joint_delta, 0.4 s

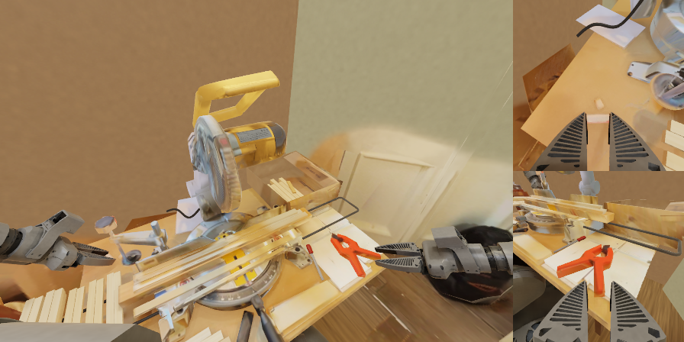R joints -45 -75 -67 -56 62 37 67, 297 -354 38, 35 78 -52, 92 -40 1, 42. L joints 116 70 -35 -91 -33 30 -50, 261 526 42, 43 -27 -86, -54 -84 -1, 38. Base. Camera -123 32 636, 83 3 -55, 3 -100 0

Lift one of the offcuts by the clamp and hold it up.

R498472501467505495500502 L592446347430558466408495
